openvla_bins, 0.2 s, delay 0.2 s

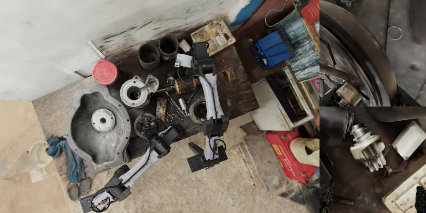R 154 -222 1263, -16 -24 96, 15 -96 -22, 76. L -52 142 1310, -32 -21 92, 35 88 32, 44. Camera 1404, 0 -5 -100

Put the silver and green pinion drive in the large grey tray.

126 125 142 130 130 111 208 129 129 121 130 129 133 0
